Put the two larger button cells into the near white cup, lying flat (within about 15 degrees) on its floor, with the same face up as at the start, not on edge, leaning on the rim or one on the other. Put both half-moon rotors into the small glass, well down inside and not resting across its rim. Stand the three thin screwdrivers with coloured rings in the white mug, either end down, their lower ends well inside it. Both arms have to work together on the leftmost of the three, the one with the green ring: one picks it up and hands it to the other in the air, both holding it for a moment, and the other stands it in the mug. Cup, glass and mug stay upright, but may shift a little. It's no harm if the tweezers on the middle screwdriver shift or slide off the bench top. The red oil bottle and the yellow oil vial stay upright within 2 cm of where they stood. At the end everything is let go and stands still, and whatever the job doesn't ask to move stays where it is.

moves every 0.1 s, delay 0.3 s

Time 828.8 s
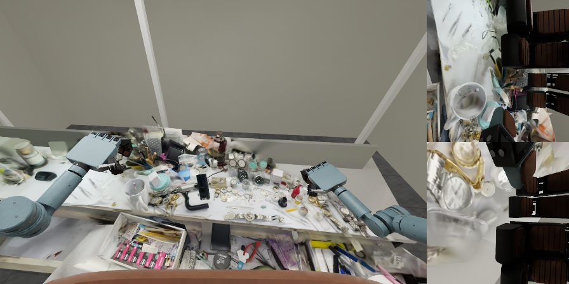C539 R612667380519597514490517402000e639596279 L419611365497597525489475596036e347569280 E500539

hold
hold
R500500500500500500523
R500500500500500500523
R500500500500500500515
hold
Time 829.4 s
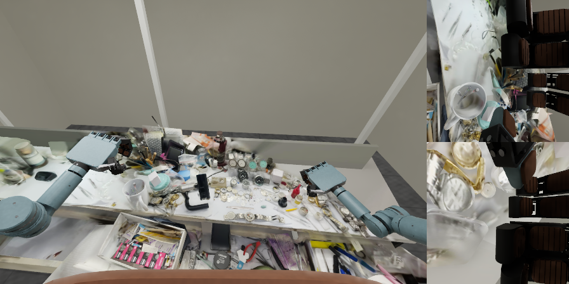C539 R612668380519597514490517402008e639597279 L419611365497597525489475596036e347569280 E500539

hold
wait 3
R501484500500500500507
R501468501501500500507
R502459502501500501540
R501459501500500501538
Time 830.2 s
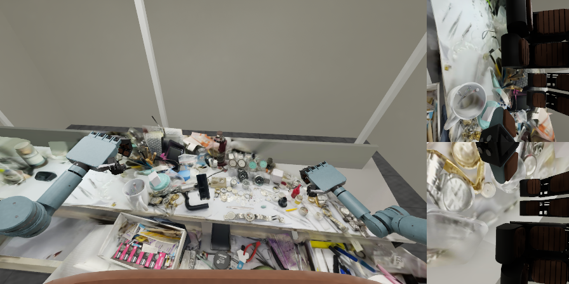C539 R611666379520597514491516402025e641594278 L419611365497597525489475596036e347569280 E500539

R501460501500500500540
R501462500500500500538
R501478501501500501524
R501494501501501501507e502502496
Re500504497
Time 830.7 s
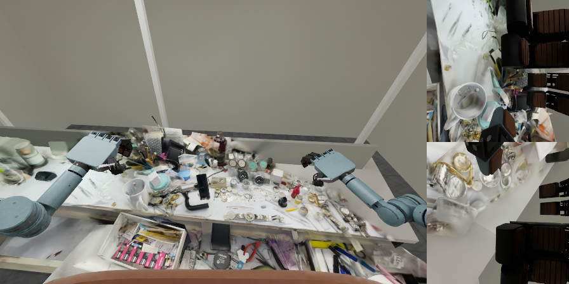C539 R612646379520597514491516402093e651585275 L419611365497597525489475596036e347569280 E500539

hold
hold
hold
hold
hold
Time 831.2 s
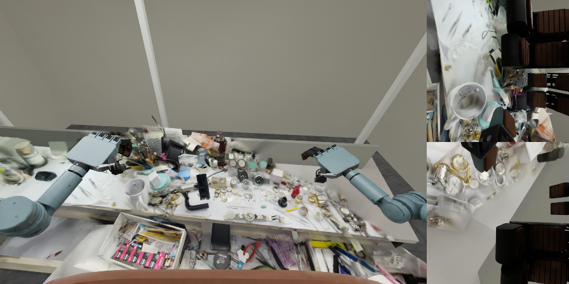C539 R613644380519597515490517402099e653584273 L419611365497597525489475596036e347569280 E500539

R500490500
R500480500
R500485500
R500496500
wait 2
R495500500e499500501
R484500501501498501500e496503505
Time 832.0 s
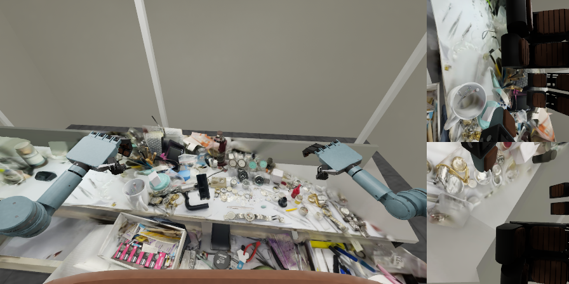C539 R612639380519597515490517402099e653583272 L419611365497597525489475596036e347569280 E500539

R469500501503497504500e491507508
R456500500504498505500e486512512
R446502497503499506500e481515514
R441504495503500507500e477517516
R439508492501501506500e473519516
R441512488499503505500e469521515
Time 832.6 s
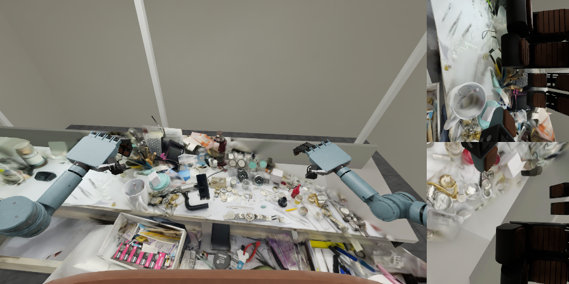C539 R596638381513597521490522403100e648587277 L419611365497597525489475596036e347569280 E500539

R445516483497505505500e467521513
R450523477494507503500e464521511
R455528472492507500500e463520509
R460531467490507497500e463519506
R466532463488506495500e465517504
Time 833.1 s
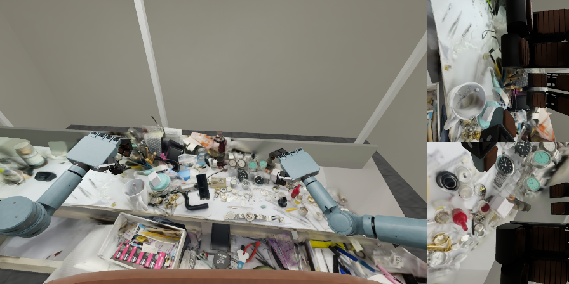C539 R568645374509598518480519404100e632597284 L419611365497597525489475596036e347569280 E500539

R470531460487505494500e468514502
R476528461488504493500e471512500
R481523465489502494500e476510499
R487516473492501495500e483507499
R492509484496500497500e489504499
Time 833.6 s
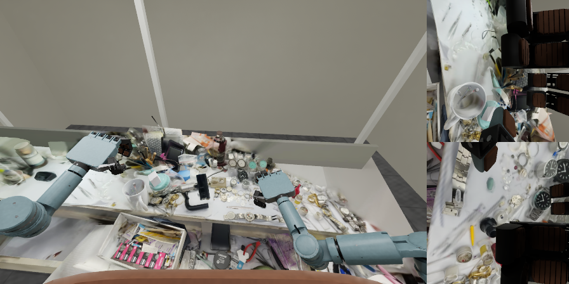C539 R552661355520598496470502405100e616604286 L419611365497597525489475596036e347569280 E500539

R496504494e496502500
hold
hold
hold
hold
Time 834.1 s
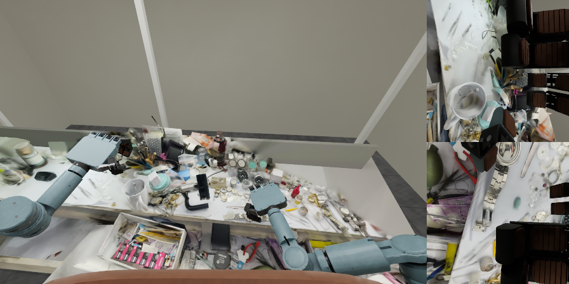C539 R548665348525596488469496405100e610607286 L419611365497597525489475596036e347569280 E500539

R500501500
R500502500
R500503500
R500503500
R500502500499501499500
R500502501
R499502501
R499503501
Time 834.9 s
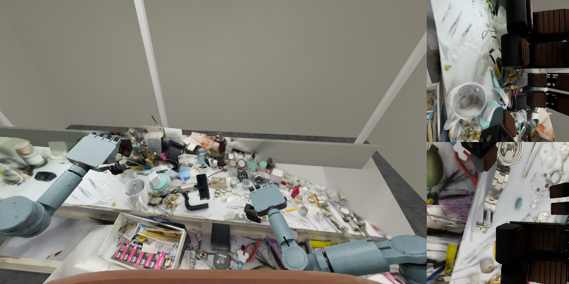C539 R548667348526596487469496405100e609607286 L419611365497597525489475596036e347569280 E500539

R499503500
R500502500
R500503500
R500503501
hold
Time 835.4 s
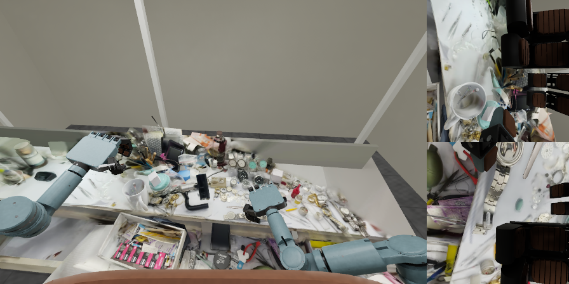C539 R548668348526596487468496405100e608607286 L419611365497597525489475596036e347569280 E500539

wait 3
R499500500
R498501500
R498502500
R499502500
hold
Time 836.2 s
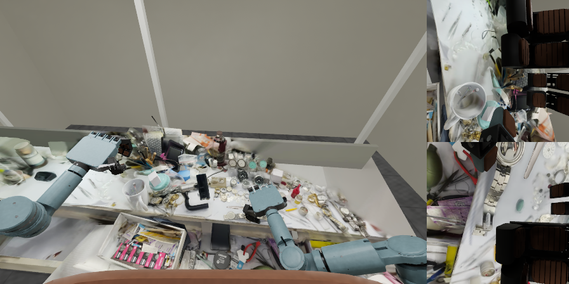C539 R547669348526596487469496405100e608608286 L419611365497597525489475596036e347569280 E500539

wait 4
R500501500
R500502500
hold
hold
hold
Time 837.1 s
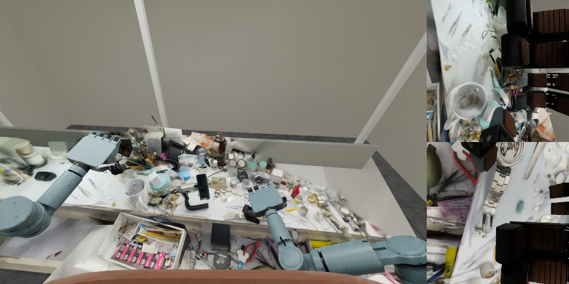C539 R547669348526596487468496405100e607608286 L419611365497597525489475596036e347569280 E500539

hold
hold
R500501500
hold
hold
hold
hold
R500501500
R500502500
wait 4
R500498501
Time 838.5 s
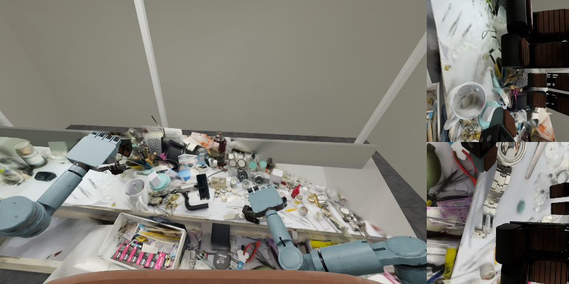C539 R547670348526596487469496405100e607608286 L419611365497597525489475596036e347569280 E500539

R501496502
R501497502
R500499502
R499500502
R499500502
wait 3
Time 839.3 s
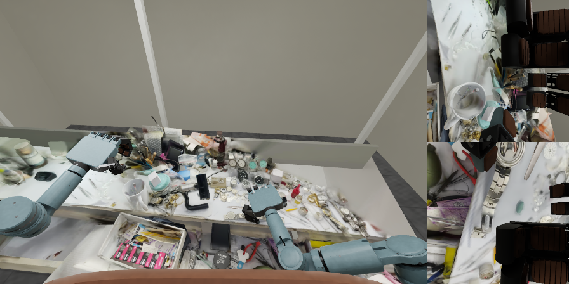C539 R547670349526596487469495405100e607608286 L419611365497597525489475596036e347569280 E500539

hold
hold
hold
R500501499
R500502499
R500502499
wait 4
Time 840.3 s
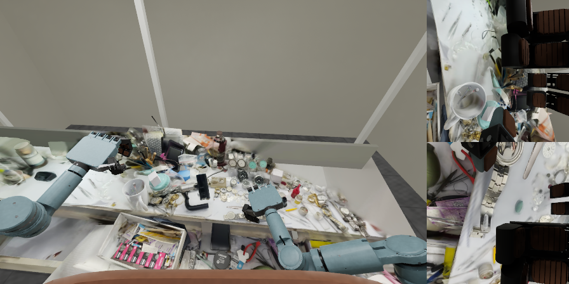C539 R547670349526596487468495405100e607608286 L419611365497597525489475596036e347569280 E500539

hold
R500501500
R500502500
hold
hold
hold
hold
R500501500
R500502500
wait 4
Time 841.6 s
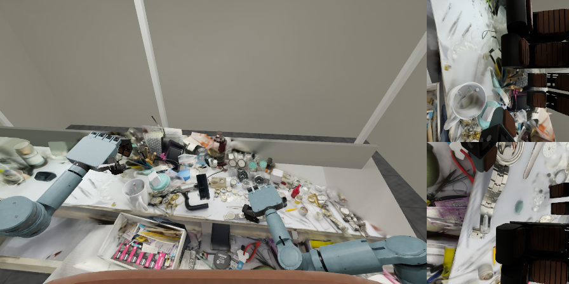C539 R547670349526596487469496405100e607608286 L419611365497597525489475596036e347569280 E500539

R500501497
R501501495
R502501495
R502501496
R501500497
R500500497
R500500497
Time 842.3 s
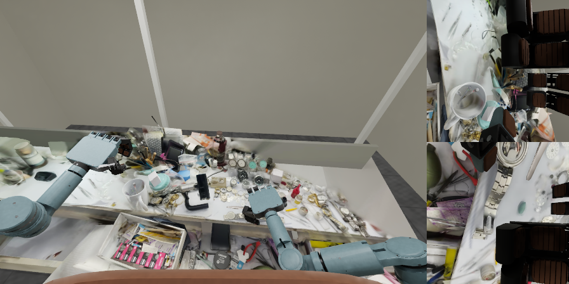C539 R547670348526596487469496405102e607608285 L419611365497597525489475596036e347569280 E500539

R500500497
R500500497
R500501497
R500501497
hold
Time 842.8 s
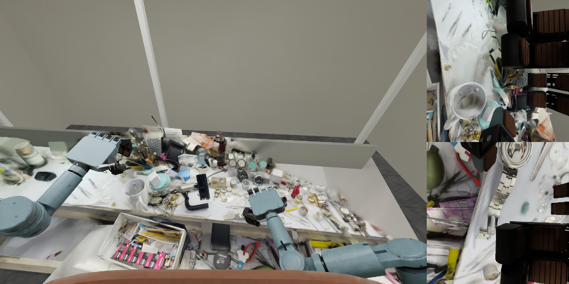C539 R547670346526596487469496405102e608609285 L419611365497597525489475596036e347569280 E500539

R499500498
R499500498
R500500498
R500500498
R499500497
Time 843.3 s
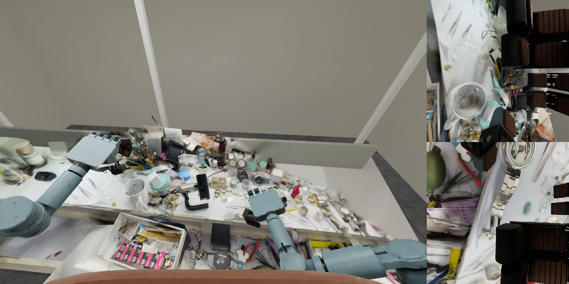C539 R547670345526596487468496405102e608609284 L419611365497597525489475596036e347569280 E500539

R500501497
R500501498
R500500498
hold
hold
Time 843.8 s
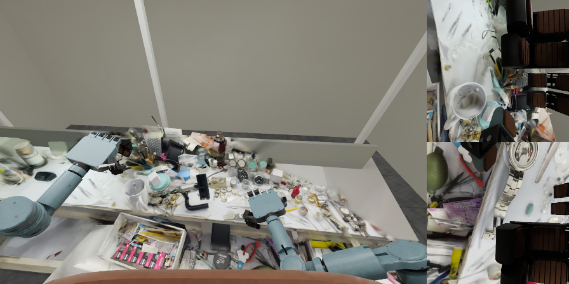C539 R547670344526596487469496405102e608610284 L419611365497597525489475596036e347569280 E500539

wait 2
R499501500
R498501500
R499501498
R501501497
R501501496
R500501496
R500500498
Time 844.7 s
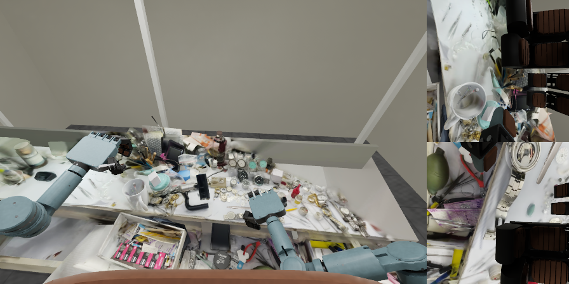C539 R547670343526596488468496405103e608610283 L419611365497597525489475596036e347569280 E500539

R500500498
R501501498
R501501498
R500500498
R500500497
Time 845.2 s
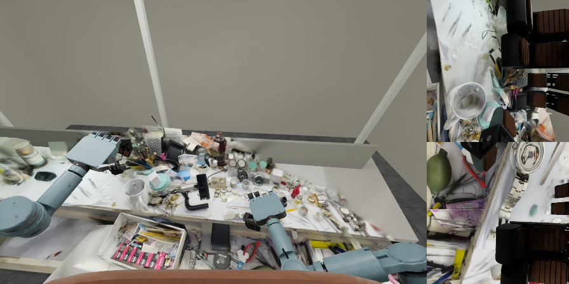C539 R547670341525596487469496405103e608610283 L419611365497597525489475596036e347569280 E500539

R501501498
R501501498
R501500498
R500500498
R501501498
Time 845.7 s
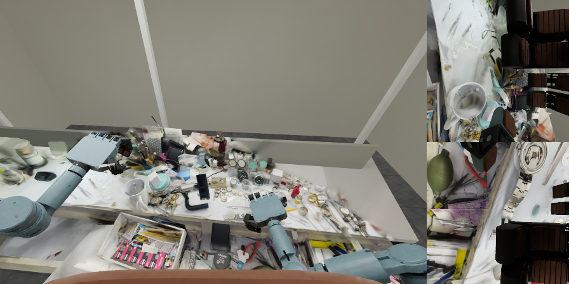C539 R547671340526596487469496405102e608611282 L419611365497597525489475596036e347569280 E500539

R501501497
R501500497
hold
hold
hold
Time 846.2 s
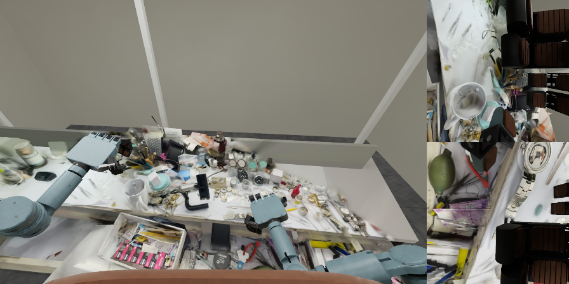C539 R548671339526596487469496405102e609611282 L419611365497597525489475596036e347569280 E500539

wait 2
R500498501
R500496502
R500496502
R500495501
R496496498500503504515
R492499496499505507515
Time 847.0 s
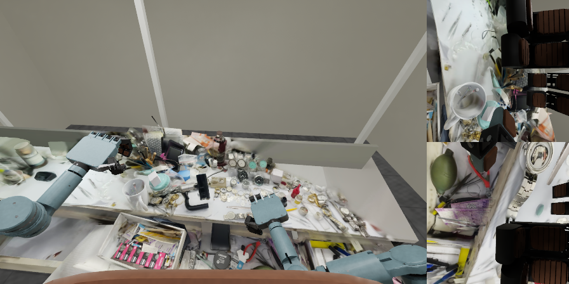C539 R548670339526596487469496405102e609611282 L419611365497597525489475596036e347569280 E500539

R491500495498505507507
R495499497499503504500
R496499498499503504516
R495499497498505506516
R494499497498505506508
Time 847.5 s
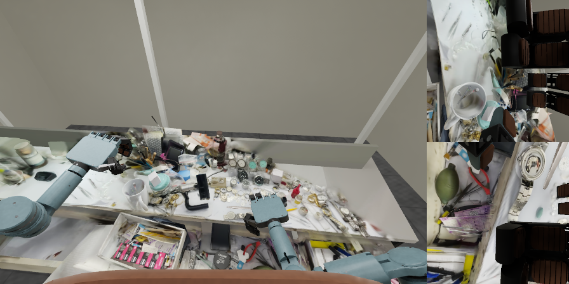C539 R546669337517597484463491407114e607612281 L419611365497597525489475596036e347569280 E500539

R494500497499504505500
R495500498499504504500
R496500498499503504500
R495500498499503504500
R496500498499503504500
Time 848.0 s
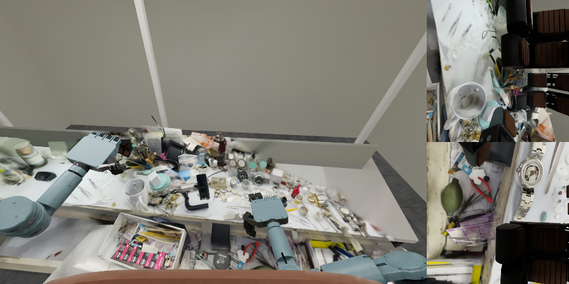C539 R543668336505598480457485411129e605613280 L419611365497597525489475596036e347569280 E500539

R496500498499502503500
R497500499499502503500
R498500499499502502500
R499500499500502502500
R497500499
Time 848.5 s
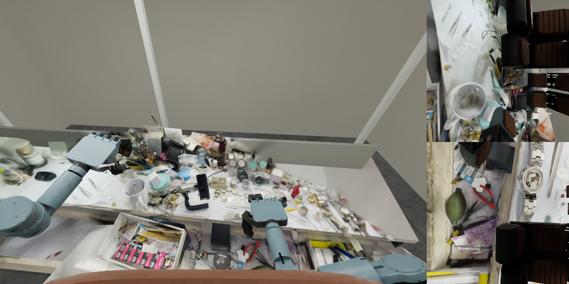C539 R541668335498598479454480413129e604614279 L419611365497597525489475596036e347569280 E500539

R498501499499501502500
R498501499499502502500
R498500499499502502500
R497500499500502502500
R498500499500502502500
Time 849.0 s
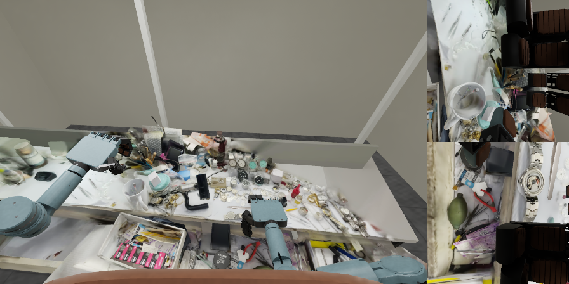C539 R540668335494597478452478415129e603615278 L419611365497597525489475596036e347569280 E500539

R498500499499501502500
R498500499499501502500
R498501499500502502500
R498501499500502502500
hold
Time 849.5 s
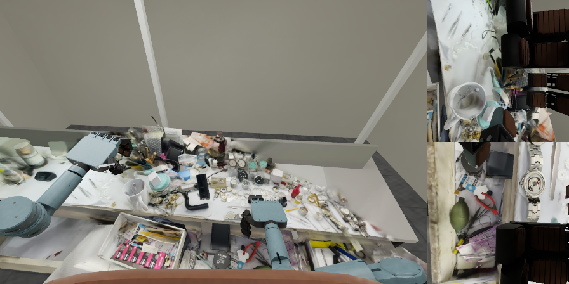C539 R539668334490597477451475417129e602615277 L419611365497597525489475596036e347569280 E500539

hold
hold
hold
R501496504498500497488
R502492509497500493488
R502492511498501493485
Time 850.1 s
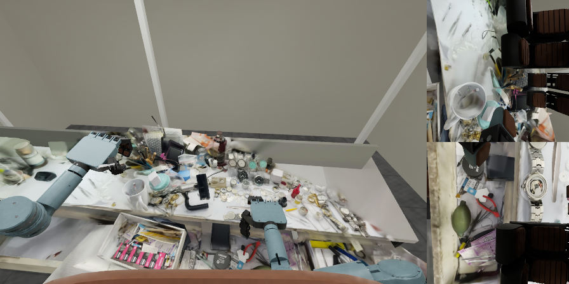C539 R538669334488597477450474417129e600615278 L419611365497597525489475596036e347569280 E500539

R501495509497501494489
R501497507497500495500
R501497507498500495500
R501498506498500495500
R500498504
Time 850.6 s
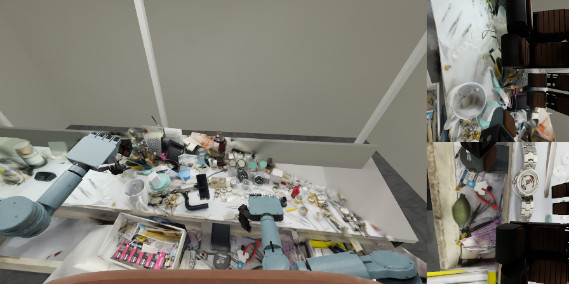C539 R540666338500596471446476419103e597613281 L419611365497597525489475596036e347569280 E500539

R500499504499500499500
R501499504499500498500
R501499504499500497500
R501499504
R500499504499500498500
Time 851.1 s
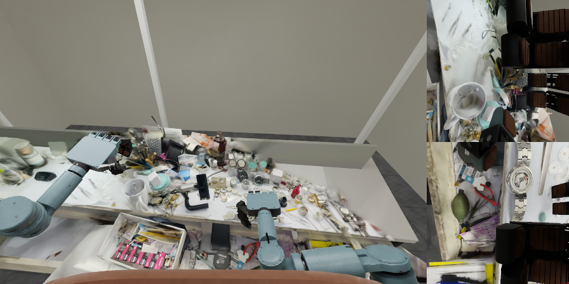C539 R540666340505595469445477420103e595611283 L419611365497597525489475596036e347569280 E500539

R501499503
R500499503500501498500
R500500503
R500499502499500499500
R501499502
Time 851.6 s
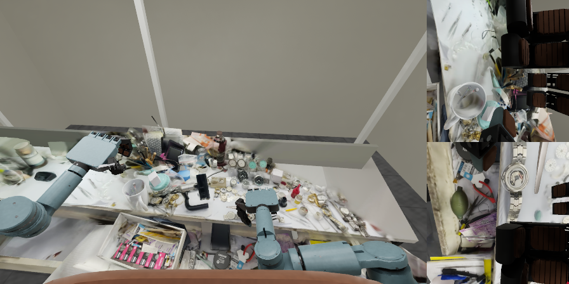C539 R541665342509594467443478421103e593610284 L419611365497597525489475596036e347569280 E500539

R500500503499500499500
R500501502
R501500502500500499500
R501501502
R500501503499500498500
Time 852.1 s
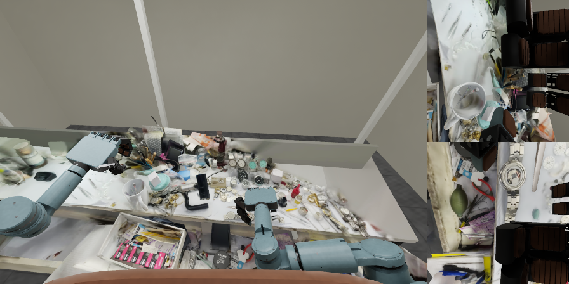C539 R541665343511593466443478421103e592609285 L419611365497597525489475596036e347569280 E500539

R501501502
R500500502
R500500502500500499500
hold
hold
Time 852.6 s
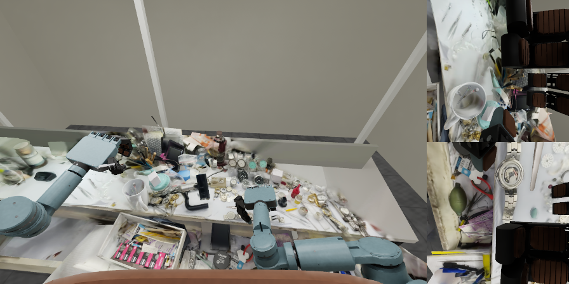C539 R541665344513593465442478421103e591608285 L419611365497597525489475596036e347569280 E500539

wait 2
R500501500
R500502499
R499502499
R499502499
R500502499
R500503500
R500503500
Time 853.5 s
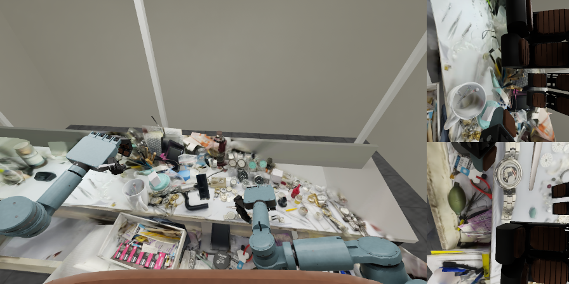C539 R541666345514593465442479421103e590608285 L419611365497597525489475596036e347569280 E500539

R500503500
hold
hold
hold
hold
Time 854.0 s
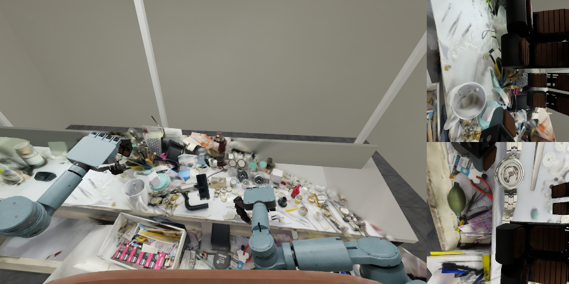C539 R541667344514593465442479421103e590608285 L419611365497597525489475596036e347569280 E500539

hold
hold
R500502500
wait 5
R500501500
hold
hold
hold
hold
R500501498
R501501496
R501501496
R501501496
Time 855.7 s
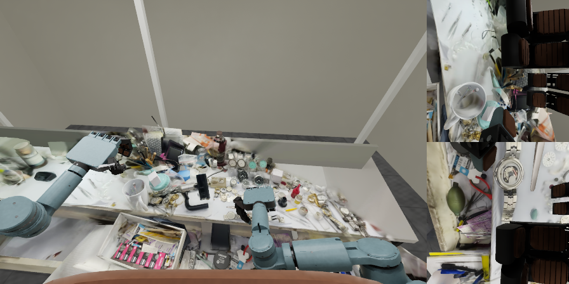C539 R541667344514593466442479421103e590609285 L419611365497597525489475596036e347569280 E500539

R500501497
R500501497
R501501497
R500500497
R500500497
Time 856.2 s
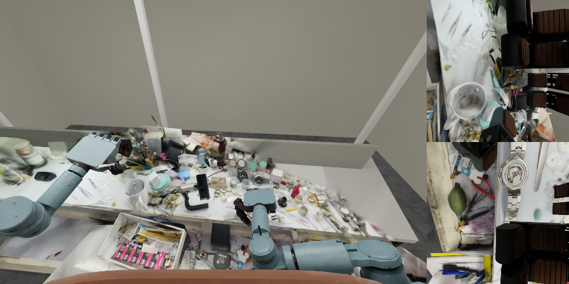C539 R541667343513593466442479421105e590609284 L419611365497597525489475596036e347569280 E500539

R500501497
R500501498
R500501498
R501500497
R501500497
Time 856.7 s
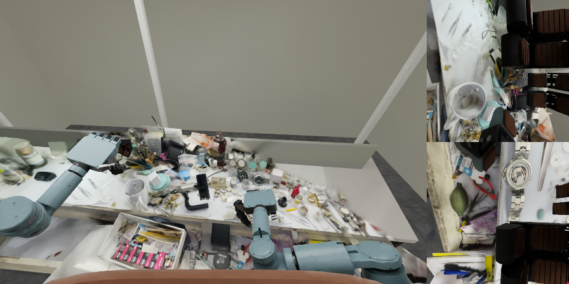C539 R541667341513593466442479421106e590610284 L419611365497597525489475596036e347569280 E500539

R500501497
R500501498
R500501498
hold
hold
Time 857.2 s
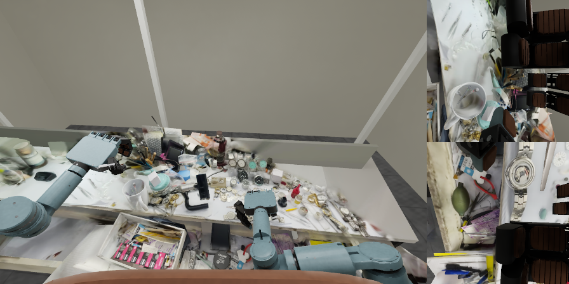C539 R541667340513593466442479421106e590610283 L419611365497597525489475596036e347569280 E500539

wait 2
R501500499
R501500497
R500501498
R500501498
R500500498
